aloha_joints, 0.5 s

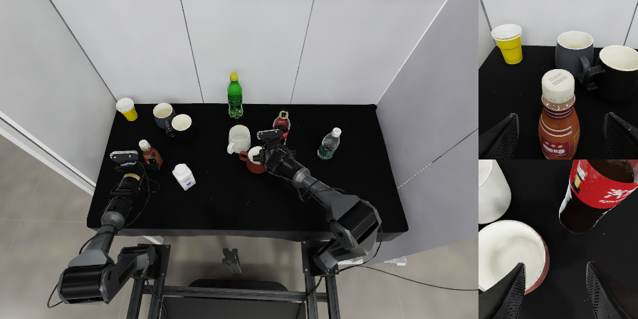R joints 38 91 -65 -32 48 49, 348 -142 136, 58 -3 -82, 8 -99 10, 47. L joints 2 61 -27 7 -6 -7, 330 324 161, 89 5 -45, 5 -100 -1, 67. Camera -120 -35 977, 47 2 -88, -1 -100 -2
[0.037, 1.062, -0.463, 0.124, -0.100, -0.130, 0.68, 0.655, 1.585, -1.127, -0.561, 0.829, 0.864, 0.47]

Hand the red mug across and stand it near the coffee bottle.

[0.037, 1.062, -0.463, 0.124, -0.100, -0.130, 0.69, 0.683, 1.601, -1.158, -0.542, 0.880, 0.847, 0.47]
